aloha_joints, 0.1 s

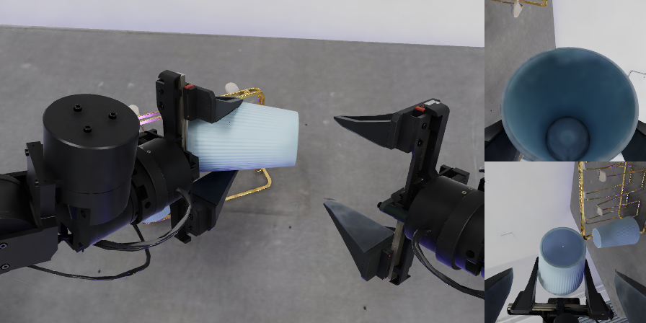R joints 30 44 44 -14 -18 99, 243 -109 295, 65 71 -26, -36 -2 -93, 87. L joints -55 72 55 0 -20 -107, 286 -2 279, 79 -54 -29, 35 0 94, 72. Camera -39 -49 622, 65 7 -76, 11 -99 0
[-0.962, 1.249, 0.952, 0.007, -0.348, -1.863, 0.82, 0.522, 0.771, 0.770, -0.247, -0.311, 1.729, 0.99]

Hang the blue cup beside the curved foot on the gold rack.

[-0.962, 1.248, 0.962, 0.002, -0.339, -1.861, 0.64, 0.522, 0.771, 0.770, -0.247, -0.311, 1.729, 1.00]
